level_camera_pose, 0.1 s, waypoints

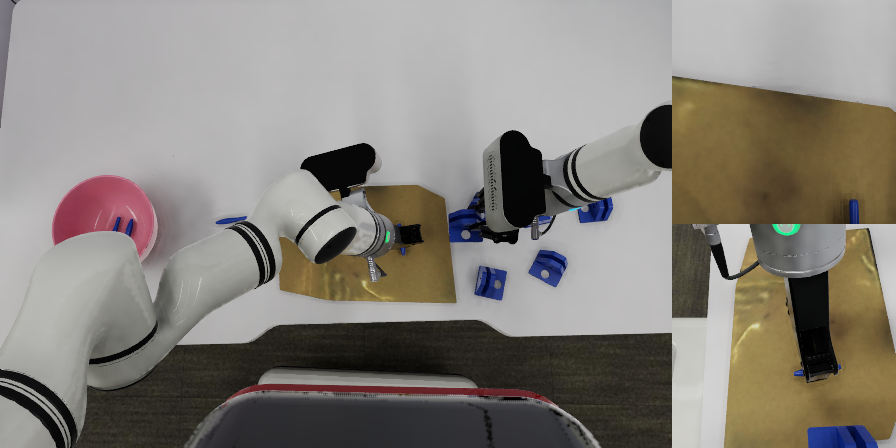R 155 757 168, -36 93 0, 0 0 100, 19. L 54 843 151, 31 94 10, 94 -32 14, 8. Camera 861, -5 98 21, 100 5 0
R539689292464593500500500600019 L513711288531594510594468514008

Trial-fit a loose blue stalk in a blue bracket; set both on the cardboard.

R539689292464593500500500600000 L514711288532594510593467514000
